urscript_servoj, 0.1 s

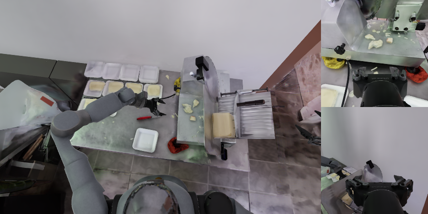R joints -154 29 152 82 64 -34 -81, 293 -577 597, 84 48 -26, 50 -87 3, 102. L joints -28 -60 92 -77 -75 5 40, 536 -65 159, 1 -76 -65, -100 -1 0, 79. Camera 69 -23 1247, 41 -1 -91, -3 -100 0
servoj([-2.6915, 0.5037, 2.6504, 1.4289, 1.1216, -0.5973, -1.4219]) # right
rq_move(0) # right
servoj([-0.4855, -1.0402, 1.6111, -1.3389, -1.3036, 0.0872, 0.6933]) # left
rq_move(57) # left

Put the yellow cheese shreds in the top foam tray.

servoj([-0.4406, -1.1786, 1.5326, -1.2381, -1.3104, 0.1409, 0.7007]) # left
rq_move(55) # left
